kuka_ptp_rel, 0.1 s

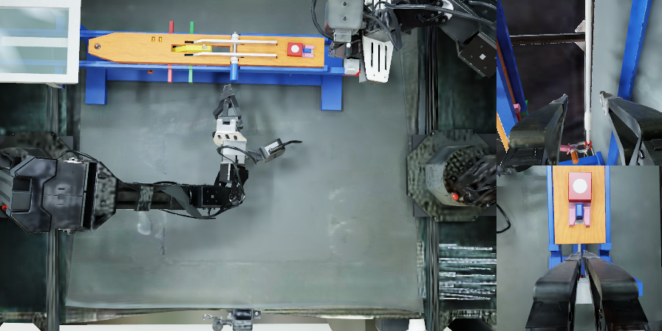R joints -49 -10 24 26 57 -57, 225 -167 190, 2 50 -87, 100 -3 0, 0. L joints -5 39 6 82 84 -49, 174 25 84, 98 -6 -17, -17 -3 -98, 34. Camera 10 -13 839, 2 0 -100, 0 -100 0

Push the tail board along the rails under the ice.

R: PTP_REL {A1 0.37, A2 0.34, A3 -0.34, A4 -0.13, A5 -0.20, A6 0.38}
L: GRIP(34.0)
